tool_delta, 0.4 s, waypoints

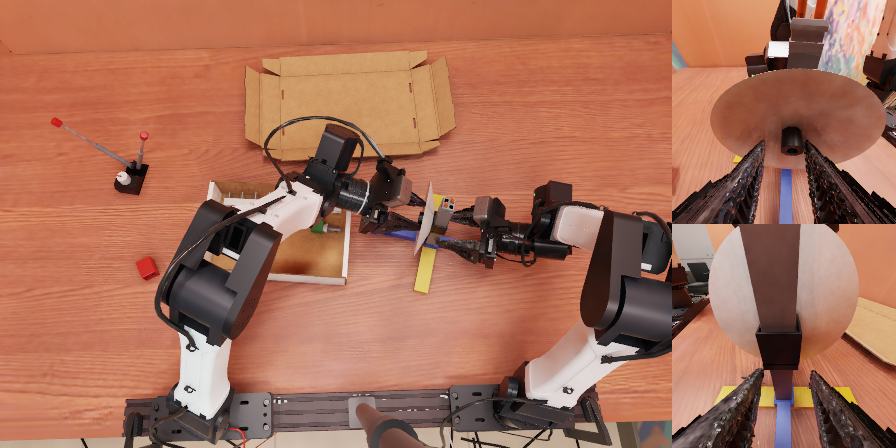R 187 805 266, -94 25 22, 24 2 97, 45. L 128 772 282, 94 26 -22, -21 -5 -98, 40. Camera 885, -1 95 33, 100 1 0

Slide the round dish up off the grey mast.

R500500500500500500501 L504505504500500501501
